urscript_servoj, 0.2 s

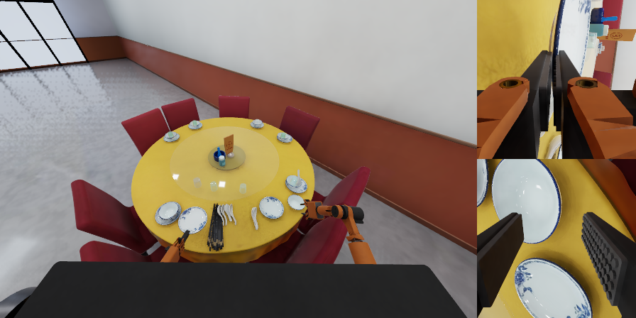R joints 109 -75 -89 -76 17 65 83, 523 -391 108, 51 1 -86, -86 -3 -51, 43. L joints -51 -92 108 -100 -43 -9 -35, 372 276 108, 91 -19 -36, 35 -8 93, 2. Torso joints 132. Base. Camera 54 3 958, 73 0 -68, 1 -100 1
servoj([1.9028, -1.3176, -1.5560, -1.3295, 0.2890, 1.1426, 1.4549]) # right
rq_move(102) # right
servoj([-0.8866, -1.6088, 1.8933, -1.7496, -0.7518, -0.1590, -0.6124]) # left
rq_move(247) # left
set_torso([0.132])
set_base([0.000, 0.000, 0.0000])

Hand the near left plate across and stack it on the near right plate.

rq_move(97) # right
servoj([-0.8705, -1.5565, 1.9382, -1.7828, -0.8235, -0.2145, -0.5686]) # left
rq_move(255) # left
